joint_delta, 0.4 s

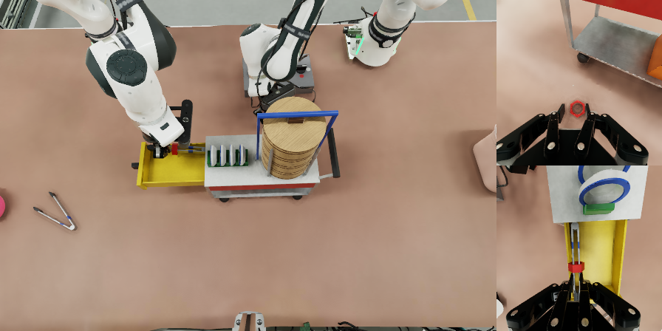R joints 21 12 12 -116 -9 126 -52, 493 -234 193, 0 -10 -99, 100 2 0, 16. L joints -73 29 11 -127 44 143 -133, 320 114 18, 41 27 -87, 53 -85 -1, 50. Camera 829 27 933, -35 -2 -94, 0 100 -2

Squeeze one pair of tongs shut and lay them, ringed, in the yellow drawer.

R477518501482554576442484 L504500500499502512500501
